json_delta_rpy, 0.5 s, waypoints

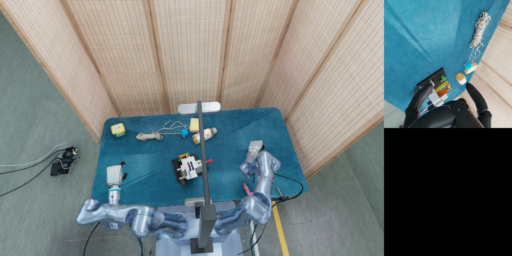R 460 -419 59, 0 0 -100, 97 -26 0, 29, tips -31 99 112, -51 121 134, -52 87 95, -55 85 65, -70 83 53. L 332 409 206, 53 -50 -69, 82 7 57, 50, tips 24 94 124, 45 131 140, 38 76 82, 48 74 63, 62 70 51. Camera -181 36 1406, 54 -2 -84, -6 -100 -1

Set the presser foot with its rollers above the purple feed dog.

{"right": {"position": {"x": -0.3, "y": 0.9, "z": -32.1}, "rotation": {"roll": 0.2, "pitch": 0.1, "yaw": 0.0}, "grip": 0.38, "index": {"index_x": 0.0, "index_y": -0.3, "index_z": -0.1}}, "left": {"position": {"x": 0.1, "y": 0.0, "z": 0.1}, "rotation": {"roll": 0.1, "pitch": 0.0, "yaw": 0.0}, "grip": 0.55, "thumb": {"thumb_x": 0.0, "thumb_y": 0.1, "thumb_z": -0.1}, "index": {"index_x": 0.0, "index_y": -0.8, "index_z": -0.1}, "little": {"little_x": -0.1, "little_y": 0.0, "little_z": -0.2}}}
